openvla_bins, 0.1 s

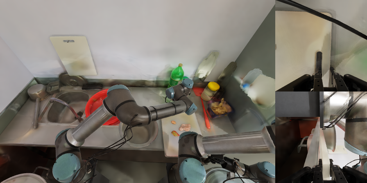R 456 425 839, -91 -31 26, 1 -66 -75, 18. L 341 144 1078, 0 66 75, -2 -75 66, 21. Camera 928, 1 -66 -75

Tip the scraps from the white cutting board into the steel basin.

128 123 122 128 128 128 1 128 123 122 128 128 128 0
